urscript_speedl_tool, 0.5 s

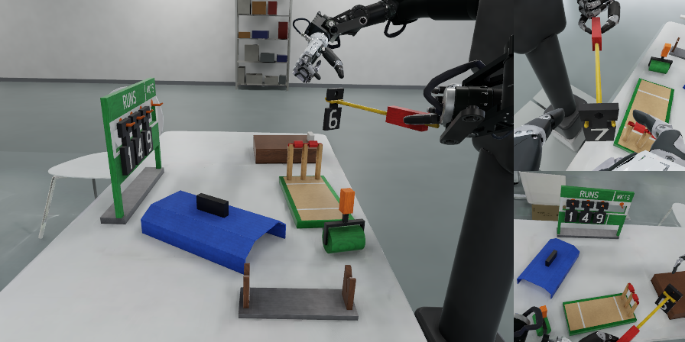R 181 110 965, 44 52 -74, -86 0 -51, 65, tips 0 88 197, 0 179 207, -11 117 143, -31 122 144, -48 130 145. L 312 171 753, -47 43 77, 87 7 49, 20, tips 26 108 197, 28 159 206, 31 119 145, 49 121 142, 66 128 140. Camera 370, 1 36 93, 100 -1 0

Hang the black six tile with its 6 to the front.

speedl(in_tool([-0.046, -0.017, -0.075, -0.10, -0.33, 0.11]), a=5) # right
rq_move(62) # right
set_thumb([0.000, 0.000, 0.000]) # right
set_index([0.000, 0.000, 0.000]) # right
set_middle([0.000, 0.000, 0.000]) # right
set_ring([0.000, 0.000, 0.000]) # right
set_little([0.000, 0.000, 0.000]) # right
speedl(in_tool([0.013, -0.004, 0.020, 0.10, 0.00, -0.05]), a=5) # left
rq_move(255) # left
set_thumb([0.000, 0.000, 0.000]) # left
set_index([0.000, 0.000, 0.000]) # left
set_middle([0.000, 0.000, 0.000]) # left
set_ring([0.000, 0.000, 0.000]) # left
set_little([0.000, 0.000, 0.000]) # left
